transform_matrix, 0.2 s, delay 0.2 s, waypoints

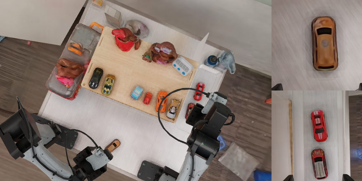R 282 -241 201, 46 8 -88, -2 -100 -10, 38. L -8 25 63, 50 -26 -83, -49 -87 -2, 61. Camera 181 -43 1567, 5 2 -100, 38 -93 0
right matrix: 0.888 -0.021 0.460 0.282 -0.063 -0.995 0.076 -0.241 0.456 -0.096 -0.885 0.201; gripper: 0.038
left matrix: 0.713 -0.494 0.497 -0.008 -0.420 -0.869 -0.262 0.025 0.562 -0.022 -0.827 0.063; gripper: 0.061

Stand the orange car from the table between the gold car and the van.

right matrix: 0.888 -0.021 0.459 0.282 -0.063 -0.995 0.076 -0.241 0.456 -0.097 -0.885 0.201
left matrix: 0.711 -0.493 0.502 0.009 -0.418 -0.870 -0.262 0.008 0.566 -0.023 -0.824 0.048
